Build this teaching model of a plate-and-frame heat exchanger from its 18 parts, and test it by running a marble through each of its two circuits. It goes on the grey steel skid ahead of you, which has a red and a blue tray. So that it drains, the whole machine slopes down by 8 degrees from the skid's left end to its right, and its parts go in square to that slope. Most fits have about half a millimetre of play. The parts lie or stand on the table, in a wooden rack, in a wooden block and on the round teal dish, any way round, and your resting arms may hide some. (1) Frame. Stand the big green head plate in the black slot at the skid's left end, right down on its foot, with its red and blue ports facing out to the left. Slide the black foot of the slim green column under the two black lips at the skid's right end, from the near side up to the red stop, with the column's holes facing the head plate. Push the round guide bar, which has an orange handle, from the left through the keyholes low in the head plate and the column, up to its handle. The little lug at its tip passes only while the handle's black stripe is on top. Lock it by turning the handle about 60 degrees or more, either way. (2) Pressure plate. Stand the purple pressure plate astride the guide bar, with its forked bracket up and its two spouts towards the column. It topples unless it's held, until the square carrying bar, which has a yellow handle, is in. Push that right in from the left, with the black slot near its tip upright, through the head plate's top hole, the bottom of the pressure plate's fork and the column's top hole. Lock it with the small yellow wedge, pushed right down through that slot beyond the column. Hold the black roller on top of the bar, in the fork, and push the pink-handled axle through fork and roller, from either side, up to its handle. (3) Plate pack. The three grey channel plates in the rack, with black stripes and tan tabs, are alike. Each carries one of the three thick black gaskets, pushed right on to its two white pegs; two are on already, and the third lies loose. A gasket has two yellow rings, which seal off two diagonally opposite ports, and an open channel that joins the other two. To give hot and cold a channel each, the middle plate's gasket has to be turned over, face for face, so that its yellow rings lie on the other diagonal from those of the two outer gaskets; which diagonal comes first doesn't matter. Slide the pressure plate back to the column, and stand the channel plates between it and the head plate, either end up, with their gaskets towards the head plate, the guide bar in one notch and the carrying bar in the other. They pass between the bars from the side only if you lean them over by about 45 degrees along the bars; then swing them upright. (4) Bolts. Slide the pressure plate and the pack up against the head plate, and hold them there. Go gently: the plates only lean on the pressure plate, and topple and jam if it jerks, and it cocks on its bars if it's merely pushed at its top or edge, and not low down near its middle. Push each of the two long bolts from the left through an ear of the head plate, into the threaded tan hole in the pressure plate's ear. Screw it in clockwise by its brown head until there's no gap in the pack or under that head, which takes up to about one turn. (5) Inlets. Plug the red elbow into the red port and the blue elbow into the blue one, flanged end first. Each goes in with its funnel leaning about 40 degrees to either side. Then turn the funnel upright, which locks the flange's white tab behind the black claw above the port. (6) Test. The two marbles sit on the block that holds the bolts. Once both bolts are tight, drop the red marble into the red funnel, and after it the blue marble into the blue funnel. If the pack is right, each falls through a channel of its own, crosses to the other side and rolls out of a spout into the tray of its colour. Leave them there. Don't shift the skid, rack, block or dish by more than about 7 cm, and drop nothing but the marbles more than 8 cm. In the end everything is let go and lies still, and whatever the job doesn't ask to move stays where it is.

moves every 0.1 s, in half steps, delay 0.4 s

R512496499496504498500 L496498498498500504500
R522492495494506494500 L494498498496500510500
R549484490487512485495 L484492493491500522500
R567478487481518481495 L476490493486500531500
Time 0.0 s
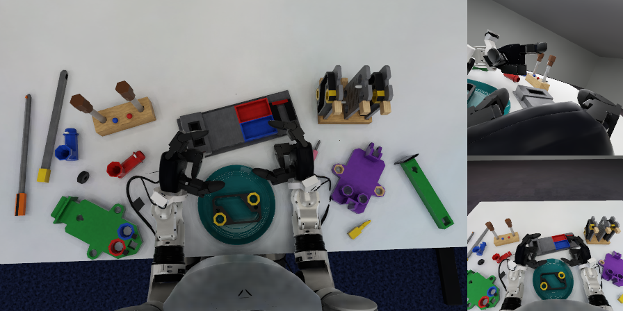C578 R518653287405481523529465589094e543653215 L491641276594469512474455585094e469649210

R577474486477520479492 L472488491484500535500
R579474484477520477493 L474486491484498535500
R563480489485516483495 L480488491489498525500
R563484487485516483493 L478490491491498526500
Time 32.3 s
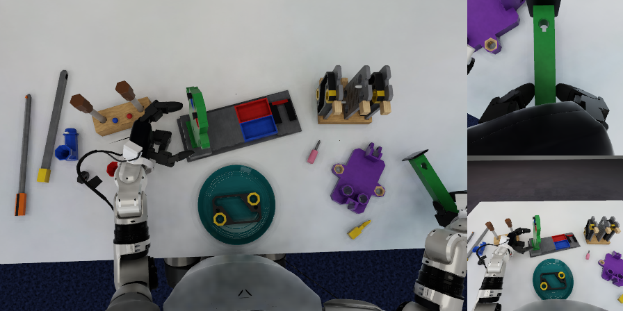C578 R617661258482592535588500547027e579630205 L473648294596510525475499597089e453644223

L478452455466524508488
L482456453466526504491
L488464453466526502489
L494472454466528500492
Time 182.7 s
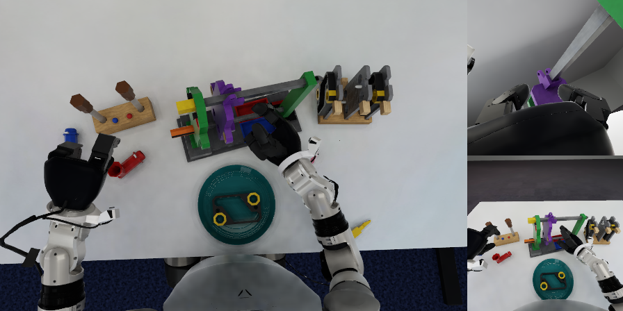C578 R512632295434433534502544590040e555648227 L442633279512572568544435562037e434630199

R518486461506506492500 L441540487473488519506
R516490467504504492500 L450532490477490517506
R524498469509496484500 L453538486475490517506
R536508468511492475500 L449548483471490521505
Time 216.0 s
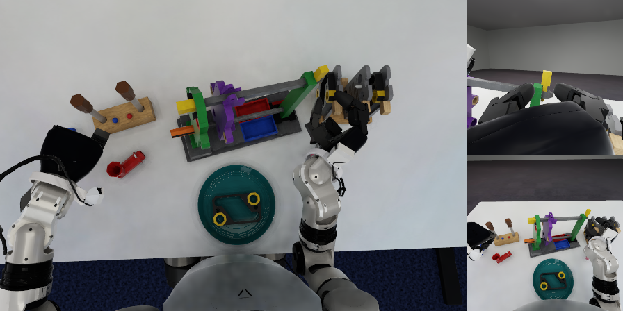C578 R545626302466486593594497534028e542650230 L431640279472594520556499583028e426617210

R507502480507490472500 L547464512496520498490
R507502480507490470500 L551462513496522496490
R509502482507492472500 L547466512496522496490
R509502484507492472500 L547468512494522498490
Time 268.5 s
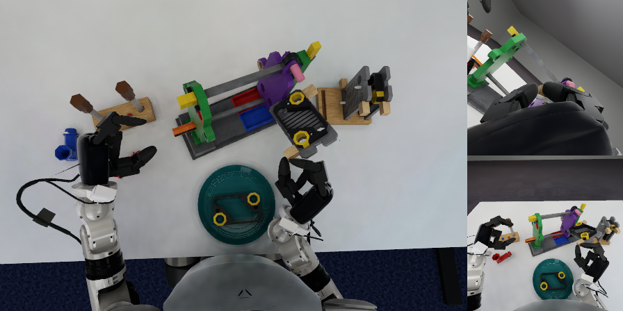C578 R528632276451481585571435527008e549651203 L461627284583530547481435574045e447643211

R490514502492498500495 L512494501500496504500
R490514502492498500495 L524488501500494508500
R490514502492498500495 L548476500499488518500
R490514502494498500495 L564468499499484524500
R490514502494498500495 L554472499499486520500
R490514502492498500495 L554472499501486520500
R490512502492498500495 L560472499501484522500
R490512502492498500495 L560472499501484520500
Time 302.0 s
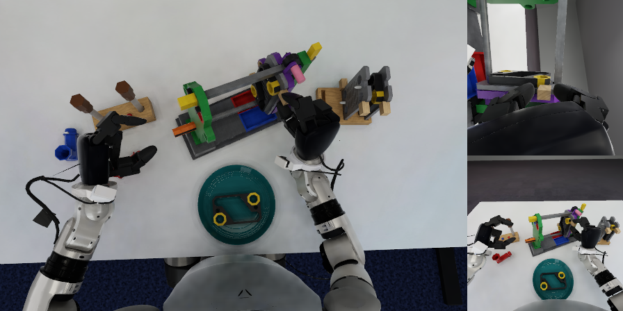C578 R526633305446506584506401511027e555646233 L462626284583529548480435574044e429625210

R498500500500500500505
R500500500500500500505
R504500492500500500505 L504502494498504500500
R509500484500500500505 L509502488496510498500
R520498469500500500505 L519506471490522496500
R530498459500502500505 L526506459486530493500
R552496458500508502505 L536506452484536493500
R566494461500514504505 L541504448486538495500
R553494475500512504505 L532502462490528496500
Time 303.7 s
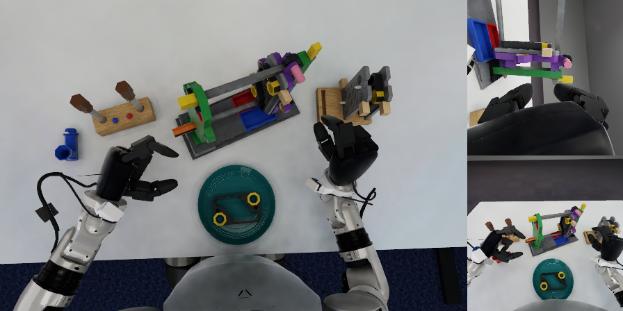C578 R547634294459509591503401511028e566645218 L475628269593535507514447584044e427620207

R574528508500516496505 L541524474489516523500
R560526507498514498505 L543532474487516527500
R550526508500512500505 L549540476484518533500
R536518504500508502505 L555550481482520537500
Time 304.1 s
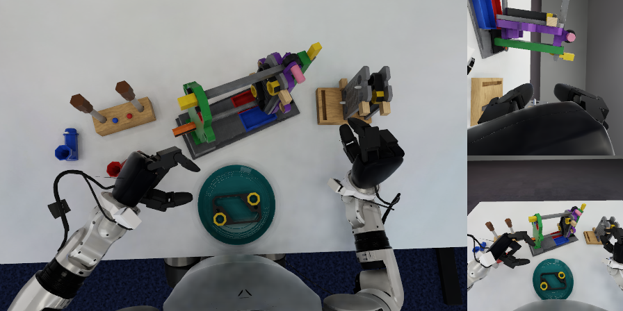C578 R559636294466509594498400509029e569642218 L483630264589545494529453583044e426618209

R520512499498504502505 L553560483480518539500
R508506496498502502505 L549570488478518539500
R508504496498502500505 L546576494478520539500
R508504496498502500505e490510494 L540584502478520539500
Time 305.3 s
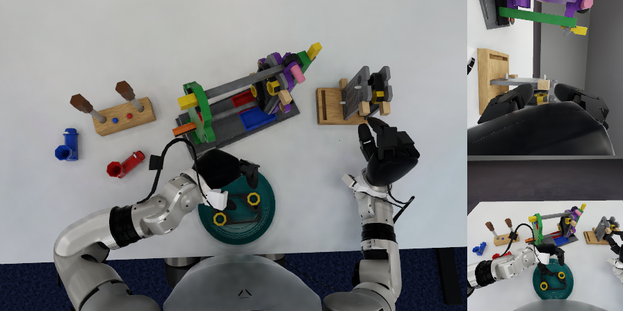C578 R569641296474509596497400509029e569642222 L506654261546576454571500570044e440626239

L506516502498506506500
Re488510499 L506516502498508504500
Re488510499 L508516502498508504500
L508516504498508506500
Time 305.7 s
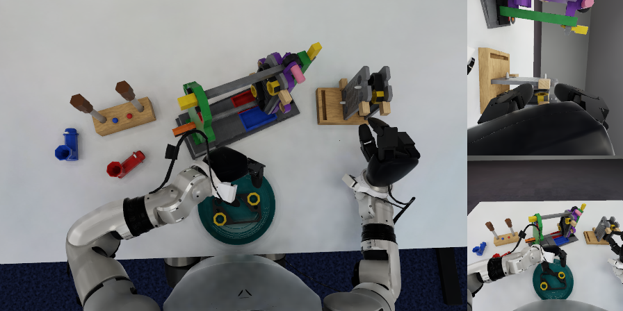C578 R569641295474510596497400509029e568642222 L508658262540576449574506567044e443627242

L506512502498506504500
L504508500
L502504500
L504502498
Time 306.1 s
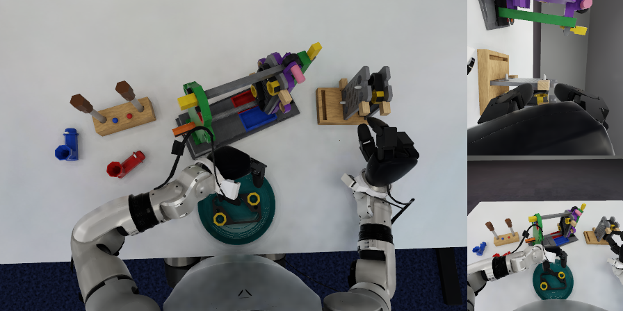C578 R569641296475509596497400509029e567643221 L509661263537576446576509564045e445627243

L504502498
hold
hold
hold
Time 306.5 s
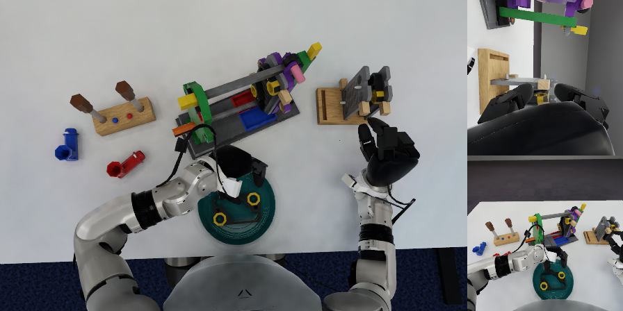C578 R569641295474510596497400509029e567643221 L509662264535576445577510564045e446627243

hold
R498500506
R498502510
R495502520
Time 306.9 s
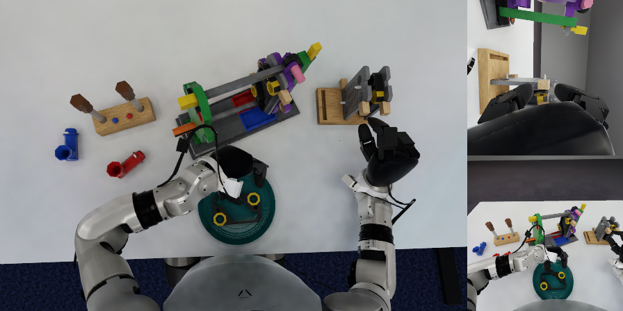C578 R569641295474510596497400509029e567643222 L509662263535576445577510563045e446627244

R493502522
R491502520
R491502516
R491500518
R491500518
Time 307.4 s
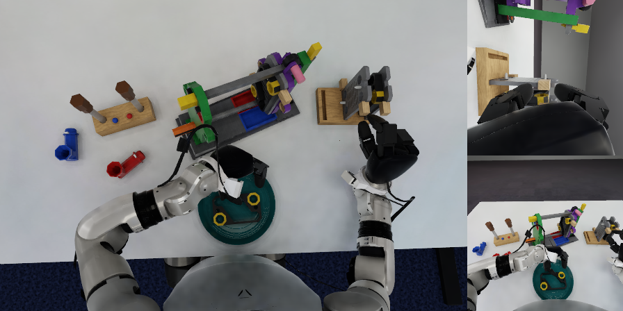C578 R569641298475510596497400510029e566643223 L509662263535576445577510563045e446627244

R493500514
R494502510502498500496
R494500510
R494498508502498500483
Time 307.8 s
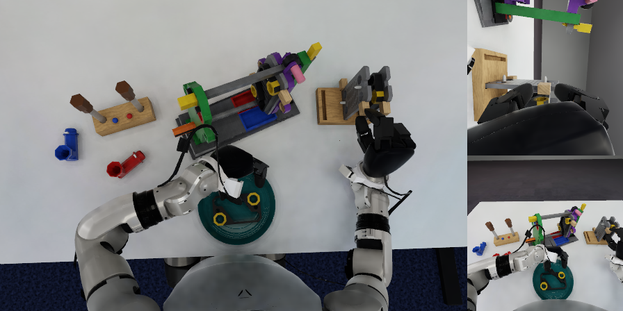C578 R568641301475510596497401510029e565643227 L509662263535576445577510563045e446627244

R494498504500498500484e492504502
R494496502500498498489
R498494502
hold
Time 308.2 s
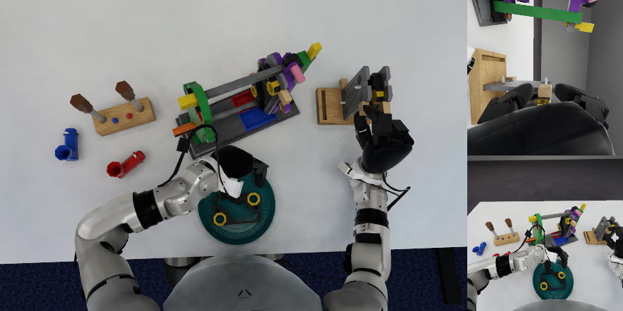C578 R568642302475510596498400510028e565642229 L509662263535576445577510563045e446627244

R498496500
R498496500
R498498500502500500491
R500498500502500500491
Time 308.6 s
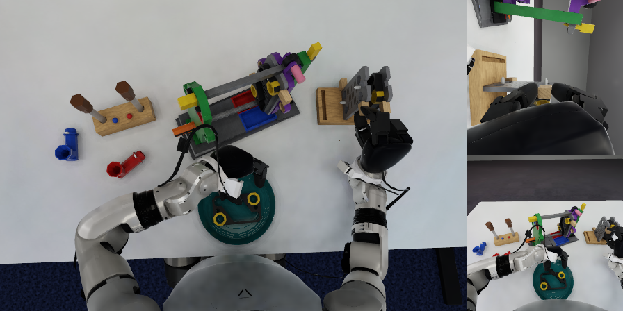C578 R568642303475510596497401510017e564643229 L509662263535576445577510563045e446627244

R500498500502500500492
R500500502500500500492
R500500502500500500492
R498500500500500500487
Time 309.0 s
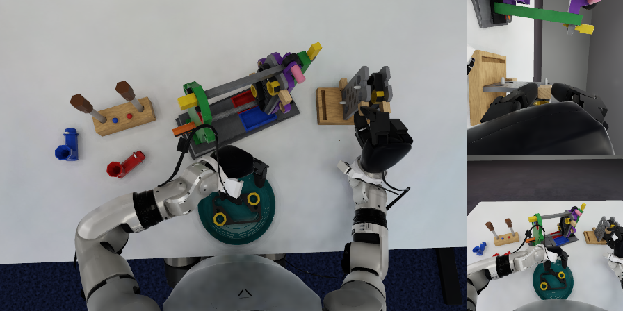C578 R567642303474510596497400510017e564643229 L509662263535576445577510563045e446627244

hold
hold
hold
hold
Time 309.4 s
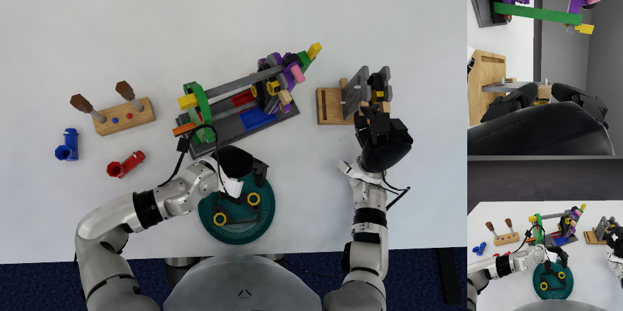C578 R567642303474510596497401510017e564643229 L509662263535576445577510563045e446627244

hold
hold
hold
hold
R500496500
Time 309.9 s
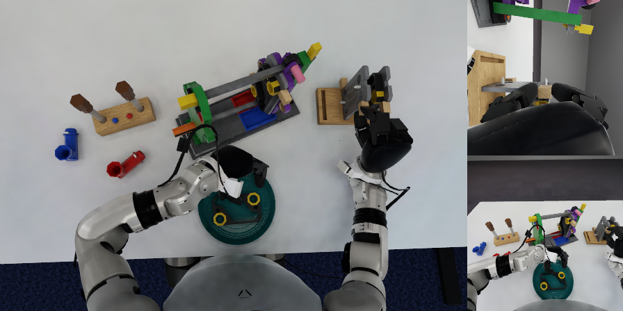C578 R567641303475510596497400509017e564643229 L509662263535576445577510563045e446627244

R500492500
R500480500
R500472498
R502462498
R504458500
R504462500
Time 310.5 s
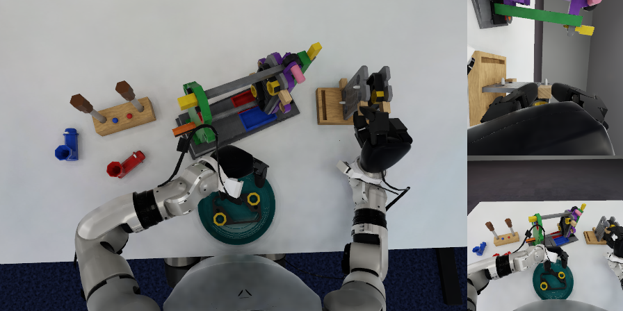C578 R567641303474511596496401511017e564643228 L509662263535576445577510563045e446627244

R508470500
R508482498
R508490498
R508494498
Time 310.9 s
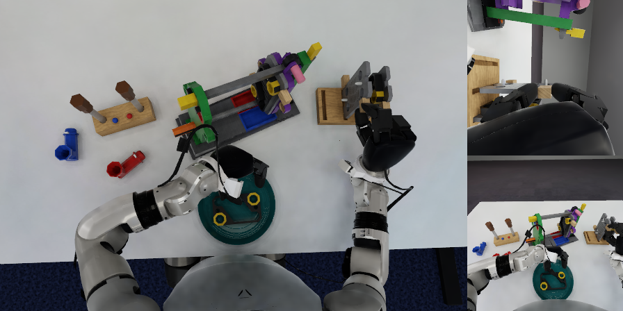C578 R566636303473511596496401510017e564644227 L509662263535576445577510563045e446627244

R506494500
R506494500
R508494500
R506496500
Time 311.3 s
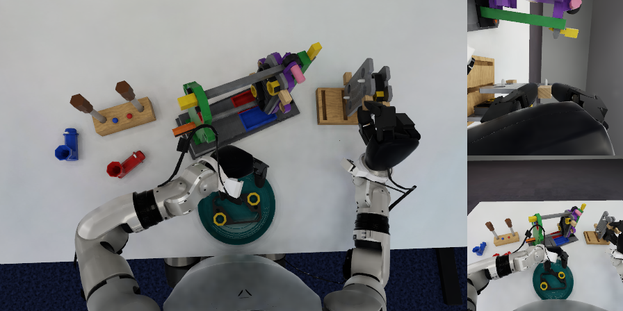C578 R566634302474511596496401510017e565644226 L509662263535576445577510563045e446627244

R504498500
hold
hold
L502504496
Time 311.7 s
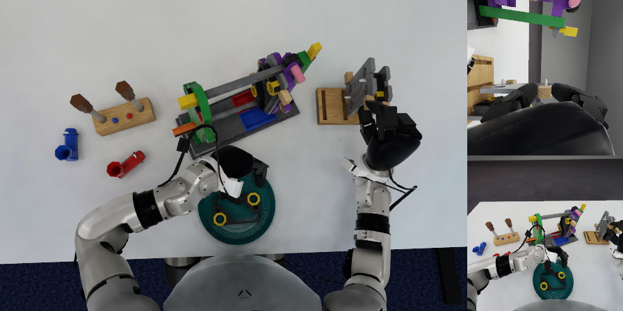C578 R566633302474510596497401510017e565644226 L509662263535576445577510563045e446627244

L504508492
L506514490
L507518488
L505518488
L502516490
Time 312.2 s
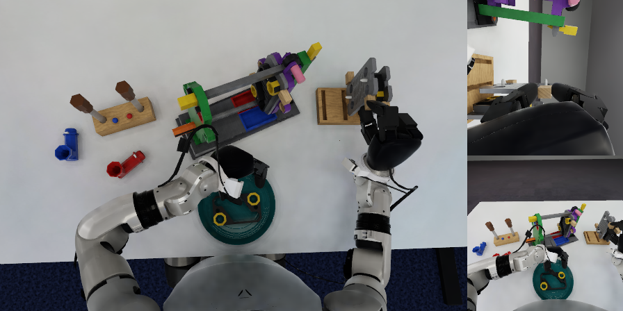C578 R567633303474510596497401510017e565643226 L510662263535576445578510562045e447628243

L502514492
L504514490
L504516490
L502512492
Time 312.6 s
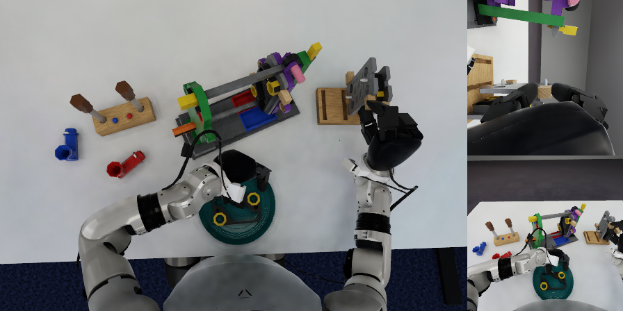C578 R567633303474510596497401510017e565643226 L511665261535576445578510562045e448629243

L500510496500498502492
L500508496500498502492
L500506496500498500474
L500504498498498500476
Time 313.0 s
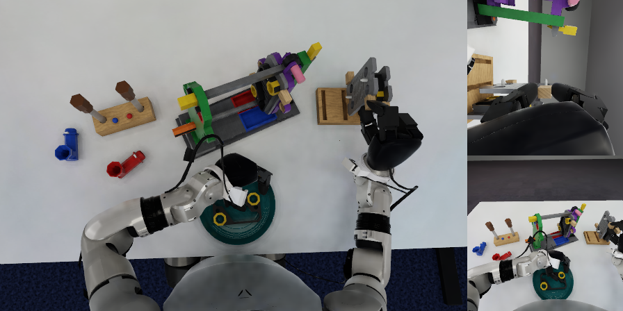C578 R567633303474510596497401510017e565643226 L512667260535576445578510562045e448630242

L500502498498500500483
L500502498498500500488
L500502498498500500488
L500502498500500500488
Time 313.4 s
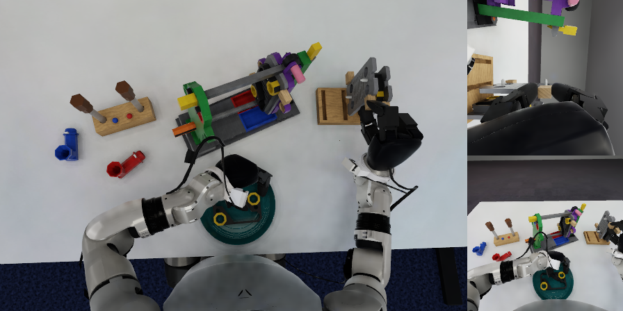C578 R567633303474510596497401510017e565643226 L512667259535576445577510563034e448630242

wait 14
L498492498
L498482498
L498462498
L500444502
L502446504
L502458502
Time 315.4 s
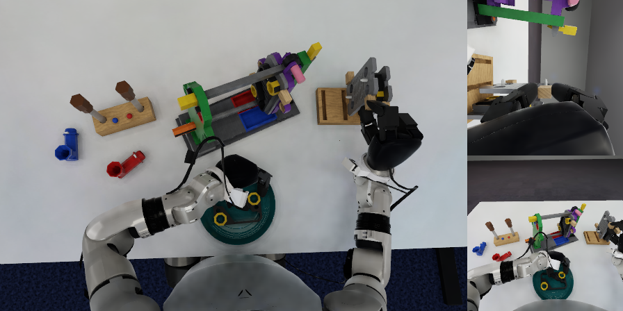C578 R567633303474510596497401510017e565643226 L512667259534576445577510563034e448630242

L500474504
L500484504
L500490506
L500492506
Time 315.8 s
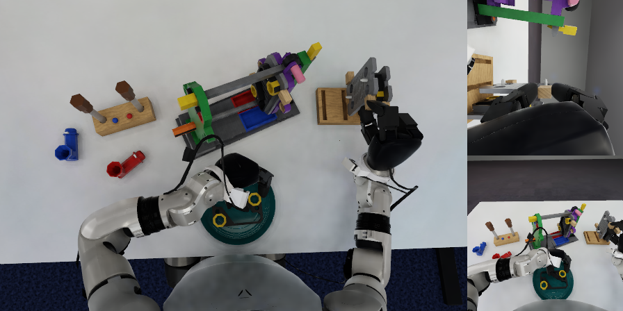C578 R567633303474510596497401510017e565643226 L512660259534576445577511562034e447628243

L500492504
L500492504
L500494504
L500496502
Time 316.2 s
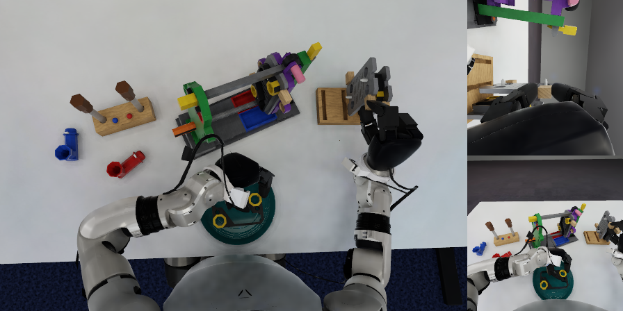C578 R567633303474510596497401510017e565643226 L512659258534576444577511563034e447628244

hold
hold
hold
R498498494498496500490 L504490504502498498490
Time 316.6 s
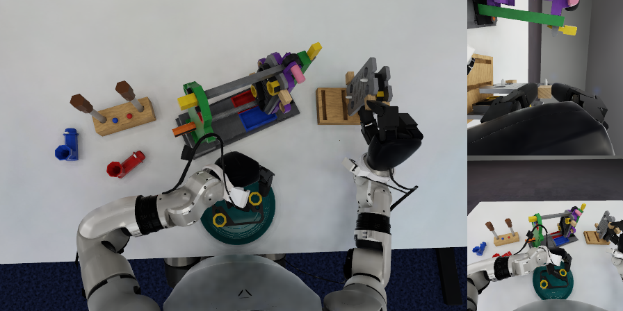C578 R567633303474510596497401510017e565643226 L512658259534576445577510563034e447627244

R496496490496492502490 L510480508504496494490
R491490478490482506490 L519458517511490487490
R487484469486476509490 L529440523515486481490
R489484475490480508490 L523452519511490485490
R489482475490480510490 L521452523513488487490
R489484469485480511490 L525444527515484485490
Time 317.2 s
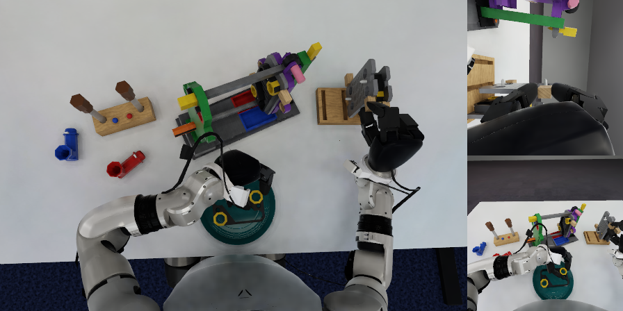C578 R567633301471512595497401512017e566643225 L513655260537576447576508564034e447627245

R491484470485482511490 L525446525515486485490
R489480469487482515490 L525446529517484483490
R490480465485480519490 L524442533519480483490
R492484468487484517490 L523448529517482485490
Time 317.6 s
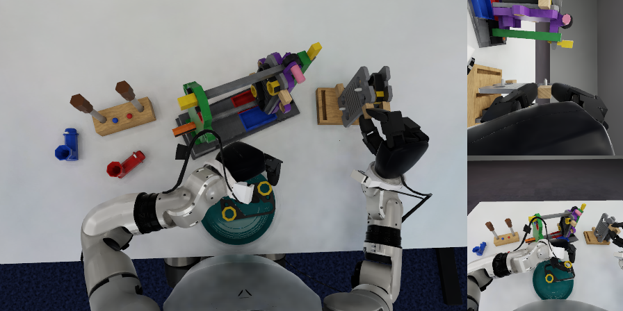C578 R565631297459519589500402520017e569642220 L517646264547577456572496570034e449626246

R490484467487486519490 L518446535519482485490
R490486465487486523490 L518440541521480485490
R491488470489490521490 L514446537519482487490
R487488469491492526490 L510446539517482487490
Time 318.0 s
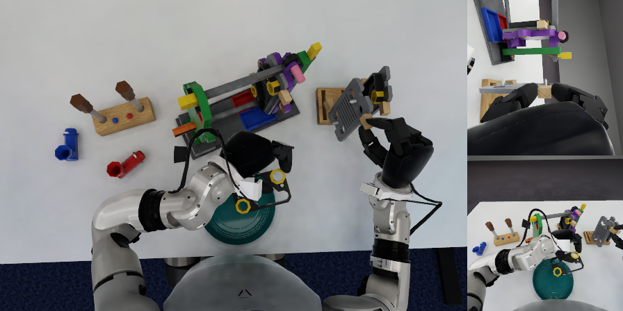C578 R563629290446523581507405531017e571641213 L522635269560574470563480575034e454626249

R484490465490492532490 L508442542519480485490
R489494475493494526490 L506456534515486489490
R485494477495494528490 L501470526510490492490
R481500473494494534490 L501474522508492494490
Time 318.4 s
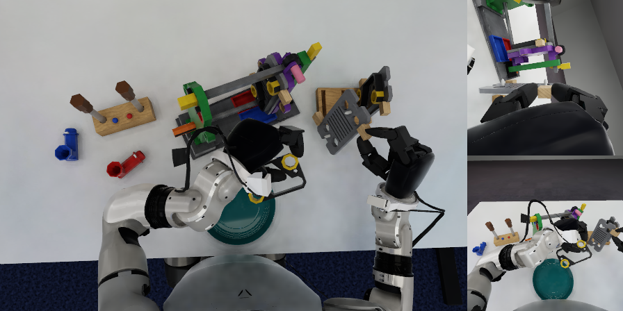C578 R561627286438521576515409538017e571641208 L525627274567572482555468577034e458624252

R472504467496494540490 L501480516508494496490
R468504468498494542490 L499490512506494498490
R465504472500494542490 L500498506
R465506474502494544490 L500498506
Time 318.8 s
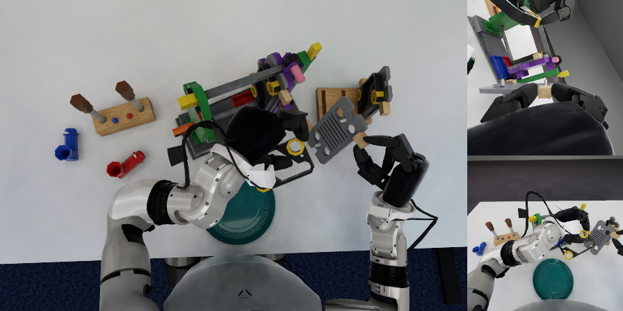C578 R559626281432513573529414542017e569642203 L526620278572569491548460578034e460622253

R463510476504494542490 L502498504
R461510474506494542490
R459510476506494540490
R463510480506494536490
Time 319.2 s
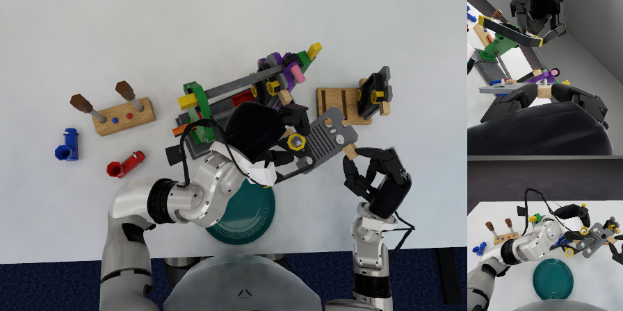C578 R554626276429496570548424544017e563644199 L526618280573568494546458578034e460622254

R469508484505494528490
R475512487503496522490
R477510487503496520490
R477510489501496518490
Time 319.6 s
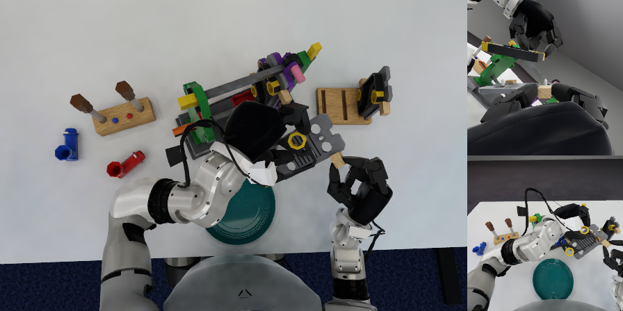C578 R547627273432473568566438542017e556647196 L526617280573568496545456578034e461622254

R479510489501496518490
R482510491499496514490
R484508491501498512490
R482508491501498514490
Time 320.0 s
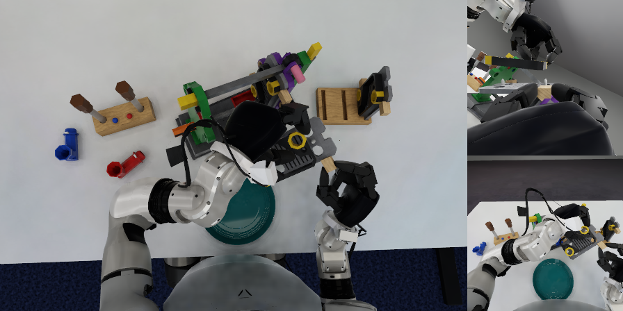C578 R544628271434463566572444541017e552648196 L526617280573568496545457578034e461622254

R484508491500498510490
R488506493500498506490
R492504494
R492504496
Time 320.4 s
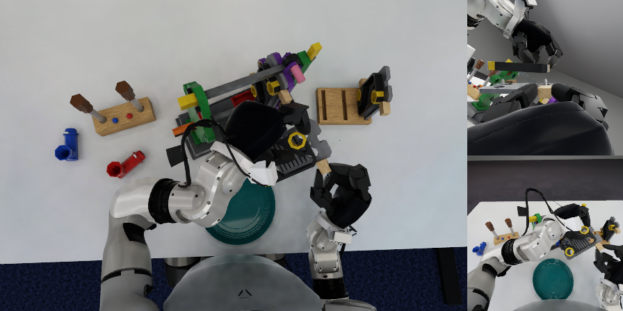C578 R542629270437457565576450541017e549649196 L526617280573568496545457578034e461622254

R492504496
R492504496
R492504496
R494502498
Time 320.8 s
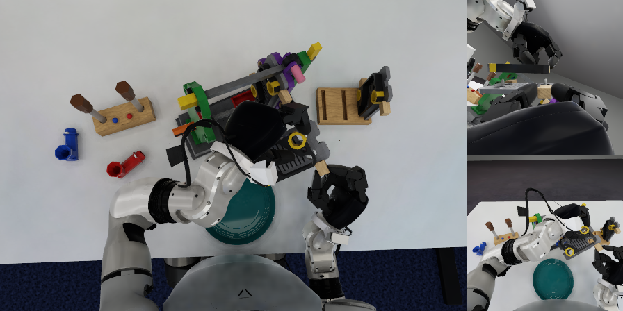C578 R542629270438455564578452540017e548649196 L526617280573568496545457578034e461622254

hold
hold
hold
hold
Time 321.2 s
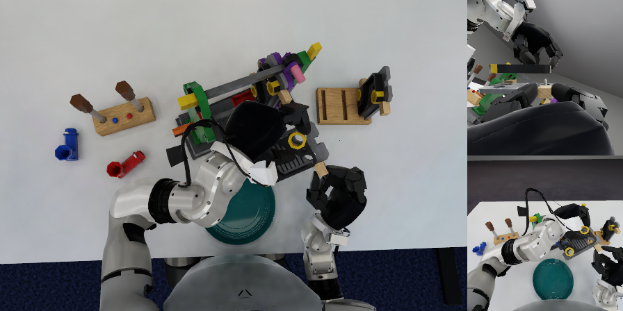C578 R541630269439454564578453541017e548649195 L526617280573568496545457578034e461622254

hold
L500502500
L502504500
L502508502
L504512502
L504512502502502500490
L502512502
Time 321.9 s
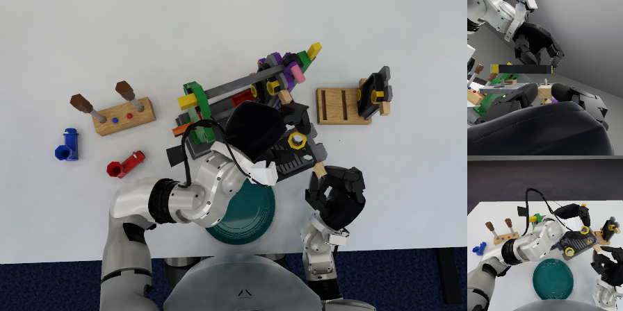C578 R541630269438454564578453541017e548649195 L526618280573568496545457578034e461622254

L502510500
L502510504
L502510506
L504512506
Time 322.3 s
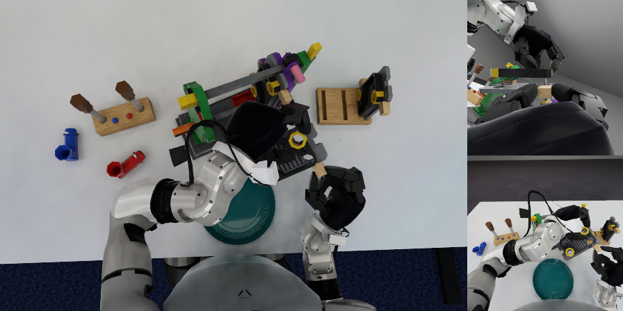C578 R541630269438454564578453541017e548649195 L527619280573568496545456578034e461622254

L504512504
L502514504
L502510504
L502508504
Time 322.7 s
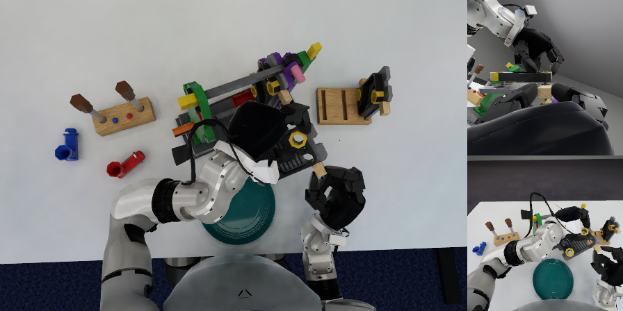C578 R541630269438454564578453541017e548649195 L527621281573568496546456577034e461623253

L500504502
hold
hold
hold
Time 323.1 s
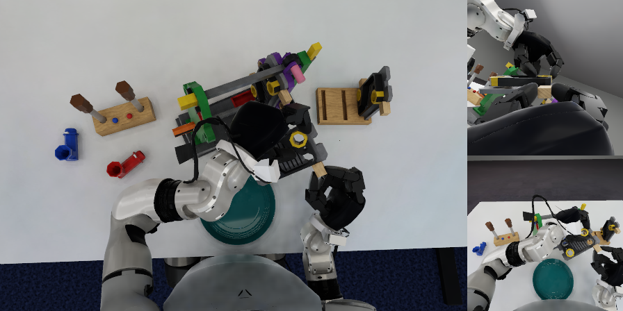C578 R541630269439454564578453541017e548649195 L528623282573568496546456577034e461624253

hold
hold
L500500500500500498519
L500500500500500500519
